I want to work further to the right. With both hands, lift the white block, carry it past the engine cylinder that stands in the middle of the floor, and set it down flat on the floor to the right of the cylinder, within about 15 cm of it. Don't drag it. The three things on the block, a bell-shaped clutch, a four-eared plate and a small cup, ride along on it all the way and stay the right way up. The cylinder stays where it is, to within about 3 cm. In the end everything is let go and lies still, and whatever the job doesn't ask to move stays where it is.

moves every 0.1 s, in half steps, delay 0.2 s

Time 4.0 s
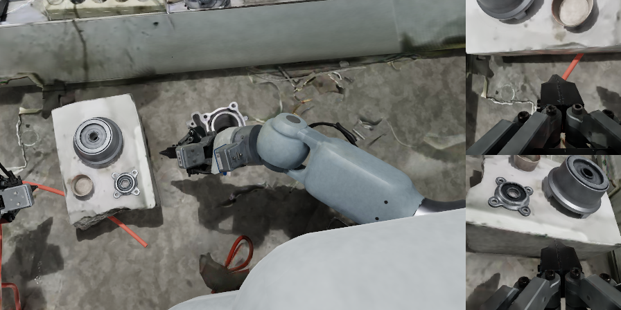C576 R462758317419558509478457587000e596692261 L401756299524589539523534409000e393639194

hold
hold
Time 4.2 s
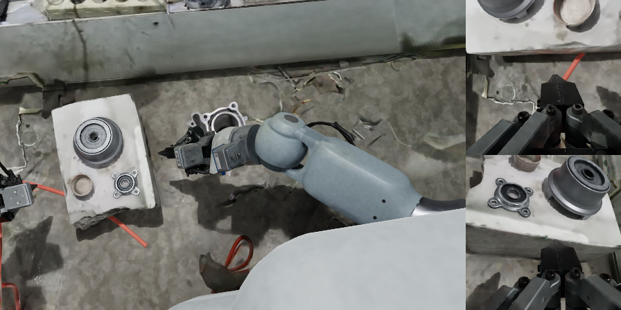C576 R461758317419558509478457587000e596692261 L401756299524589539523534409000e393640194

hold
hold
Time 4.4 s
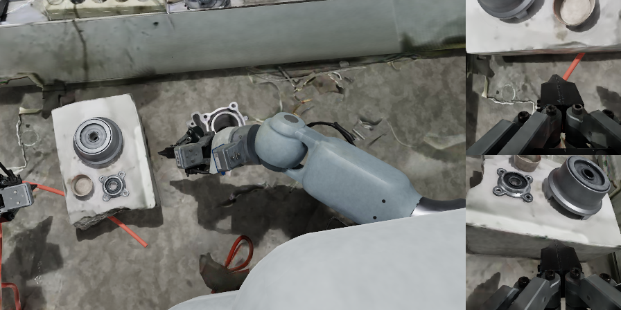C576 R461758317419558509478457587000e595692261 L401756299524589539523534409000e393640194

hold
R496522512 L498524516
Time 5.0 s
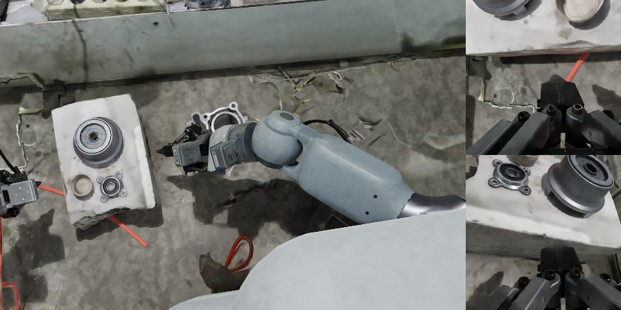C576 R460764320419558508477456587000e591693264 L401763303525589539522534408000e396649198

R486556528e464492537 L502554541
R490552525503502496500e470490538 L500544536
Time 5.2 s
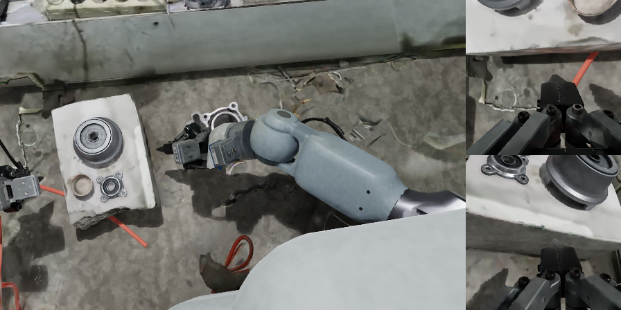C576 R457769323418557508477456587000e587692267 L401770308525589539521534408000e399656202

R498536516 L500526524
R489522506 L507518517
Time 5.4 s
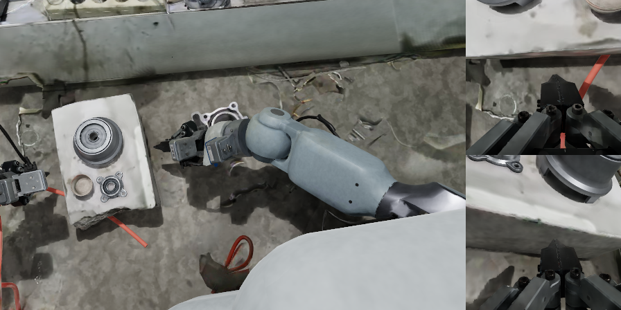C576 R457773325419558509477455586000e585692269 L401773311525589539521534409000e401660205

R485518508 L514516516
R485512506 L512512512
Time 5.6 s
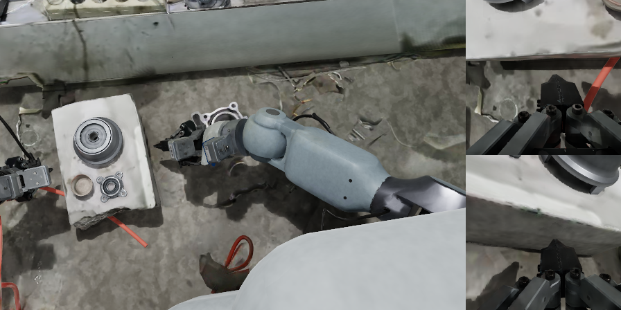C576 R456775325420559509477455586000e582691271 L401775312524589539522534409000e402662207

R494504501e497492518 L509504505
R494496497e505492519 L508498503
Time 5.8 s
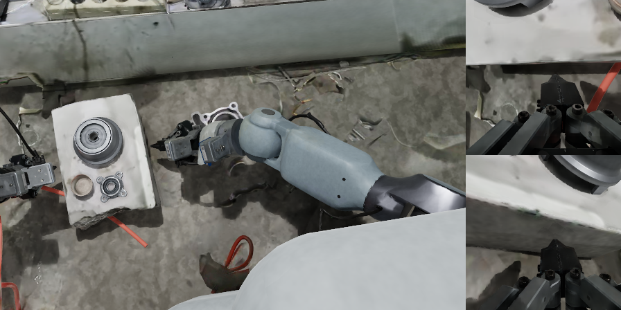C576 R454776325419558509477455586000e581691272 L404776314525589539522534409000e403664208

R492494497 L512498504
R490492496 L512500502
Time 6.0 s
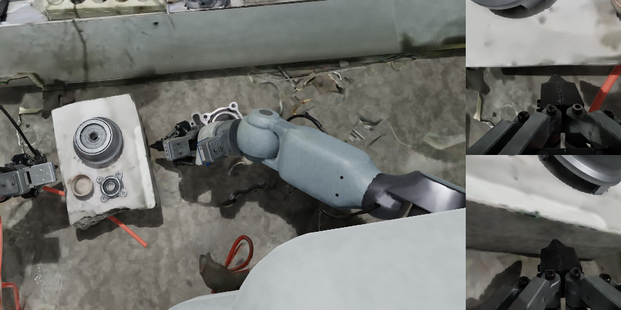C576 R453776325420559509477455586000e580691273 L404776314524589539522534409000e403664208

R492492499500500502500 L512500500
R490492496 L512500500
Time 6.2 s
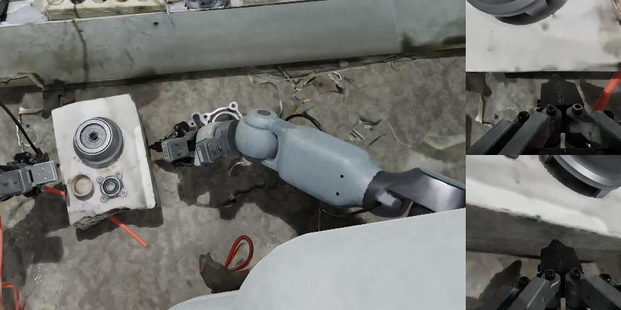C576 R453776325420559509477455586000e581690273 L405776315524589539522534409000e403664208

R492492499 L512500500500502498500
R492492499500500502500e503492517 L514498502
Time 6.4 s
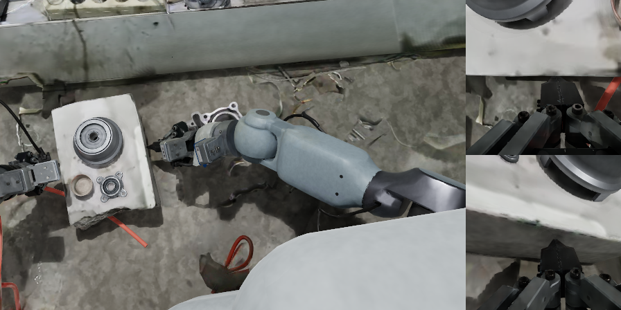C576 R452775324419558509477455586000e580690273 L405776315524589539522535409000e403664208

R488488498501498504500e503490519 L517496505
R484484498503498505500 L521494507503502496500
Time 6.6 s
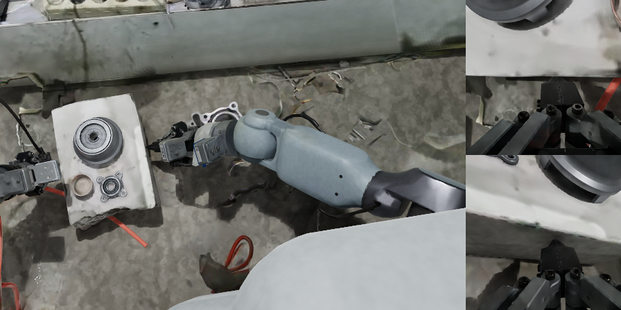C576 R452775324419558509477456587000e581690275 L405776315524589539522535409000e403664208

R484484498 L519494507
R484486498 L519494507
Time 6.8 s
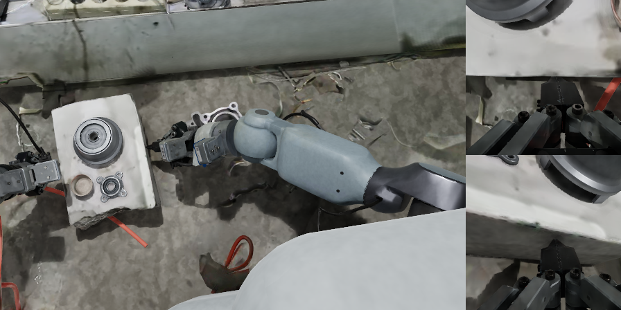C576 R452775324419558509477455586000e581689276 L405776315524589539522534409000e403664208

R484486498 L519494507
R484486498 L519494507
